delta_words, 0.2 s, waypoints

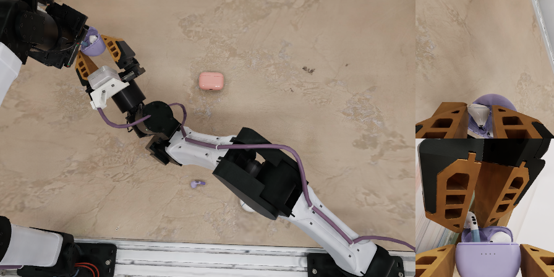R -210 591 378, -53 -45 71, 84 -38 39, 49. L -239 567 378, 0 87 49, 47 -43 77, 15. Camera 802, 1 95 31, 100 -1 0

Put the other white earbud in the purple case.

R right 0 close 7 L right 5 down 1 near 2 tipaway 0 close 3
